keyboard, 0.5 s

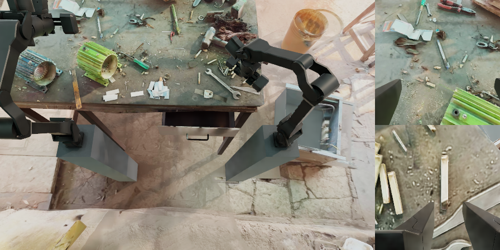R 267 868 532, 20 96 19, 70 0 -71, 25. L -447 637 615, 2 64 77, 100 -2 -1, 86. Camera 920, 1 94 34, 100 -1 0

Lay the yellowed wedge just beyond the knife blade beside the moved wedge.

R> d10 f15 w12 x1
